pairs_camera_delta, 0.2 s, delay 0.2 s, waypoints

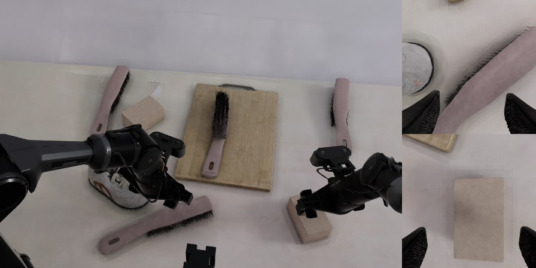R 250 152 896, -25 37 89, 95 -8 30, 83. L -85 137 915, 11 52 85, 89 32 -31, 58. Camera 885, 0 -64 -77

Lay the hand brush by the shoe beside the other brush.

R: position x=+0 y=+0 z=+0 rotation rx=-0.2 ry=+0.1 rz=+0.2 grip=+1 | L: position x=-61 y=+57 z=-39 rotation rx=+19.4 ry=+4.4 rz=+26.9 grip=-6
